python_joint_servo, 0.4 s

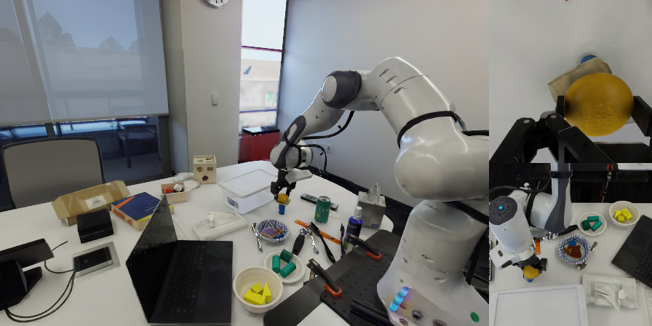R joints -24 56 2 -93 -3 154 -13, 640 -248 86, 7 -2 -100, 15 99 -1, 70. Camera -69 565 673, 73 -58 -36, -61 -79 3
arm.servo_j([-0.414, 0.973, 0.041, -1.626, -0.045, 2.688, -0.221])
arm.gripper.move(0.070)

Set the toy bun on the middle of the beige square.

arm.servo_j([-0.426, 0.998, 0.043, -1.594, -0.065, 2.673, -0.225])
arm.gripper.move(0.030)
